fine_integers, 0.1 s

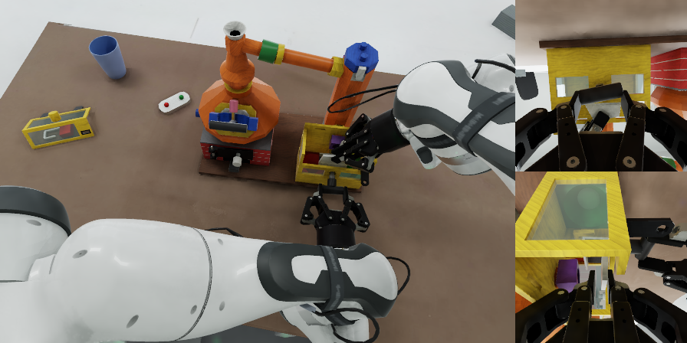R 534 -108 132, -2 56 -83, -100 -4 0, 17. L 469 -110 86, 96 8 -26, -7 100 4, 53. Camera 140 4 763, 45 8 -89, 19 -98 1
53427,-10766,13169,-19276,18451,5891,1693,46910,-11049,8581,-327,18395,860,5349

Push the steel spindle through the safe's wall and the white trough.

53338,-11082,13574,-19289,18445,5892,1723,46910,-11049,8580,-327,18395,860,1364
